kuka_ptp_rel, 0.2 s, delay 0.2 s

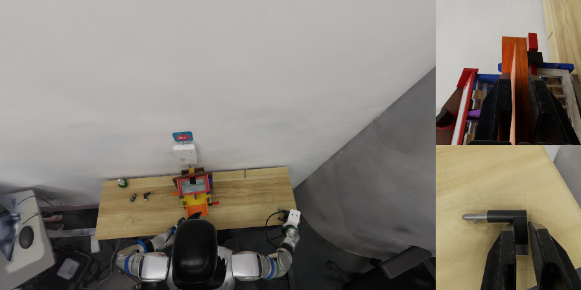R joints -8 -42 3 56 48 -3 21, 204 -410 11, 68 -20 -70, -28 -96 0, 10. L joints -17 49 -66 0 60 5 42, 195 21 127, 62 -79 0, 0 0 -100, 10. Camera 30 -40 1205, 43 -2 -90, -1 -100 2

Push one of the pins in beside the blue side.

R: PTP_REL {A1 3.50, A2 -2.10, A3 -1.16, A4 -8.23, A5 1.68, A6 3.82, A7 -3.01}
R: GRIP(0.0)
L: GRIP(0.0)
